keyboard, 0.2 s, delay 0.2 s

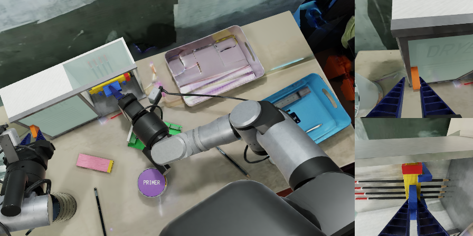R -208 880 322, -61 15 78, 7 99 -14, 12. L -409 822 163, -27 58 77, 94 0 34, 28. Camera 982, 0 97 25, 100 0 0

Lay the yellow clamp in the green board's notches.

R> d12 r2 s26 i1 x12 L> x1
